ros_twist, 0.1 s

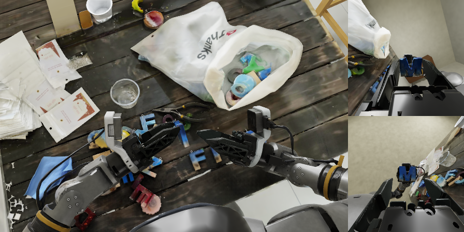R 194 -103 145, 51 81 29, 50 0 -87, 66. L 229 -46 164, 22 -97 11, -49 -1 87, 46. Camera 84 4 701, 30 -11 -95, -34 -94 0

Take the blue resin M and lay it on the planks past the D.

right_twist: {linear: {x: 0.002, y: -0.001, z: 0.004}, angular: {x: 0.00, y: 0.00, z: 0.00}}
right_gripper: {position: 0.066}
left_twist: {linear: {x: 0.000, y: 0.000, z: 0.000}, angular: {x: 0.00, y: 0.00, z: 0.00}}
left_gripper: {position: 0.001}
